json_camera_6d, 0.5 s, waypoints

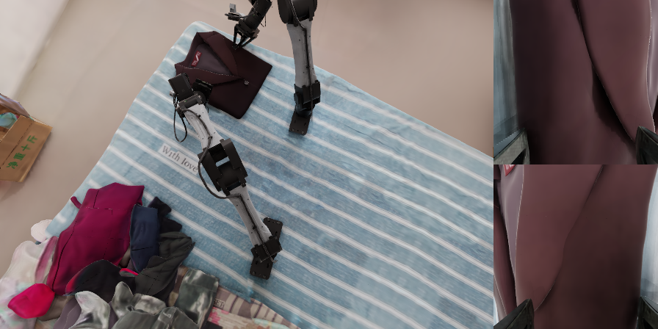R -34 -504 969, -56 60 58, 35 -46 82, 69. L -167 -286 924, 14 -50 85, 37 -77 -51, 70. Camera 1073, 0 -21 -98
{"right": {"position": [-0.034, -0.504, 0.969], "rotation": [-0.752, -0.658, -0.049, 0.349, -0.460, 0.817], "gripper": 0.069}, "left": {"position": [-0.167, -0.286, 0.924], "rotation": [-0.918, -0.390, -0.078, 0.372, -0.773, -0.513], "gripper": 0.070}}

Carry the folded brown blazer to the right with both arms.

{"right": {"position": [-0.025, -0.502, 0.975], "rotation": [-0.770, -0.638, -0.008, 0.388, -0.478, 0.788], "gripper": 0.070}, "left": {"position": [-0.162, -0.283, 0.923], "rotation": [-0.919, -0.390, -0.059, 0.364, -0.783, -0.505], "gripper": 0.070}}
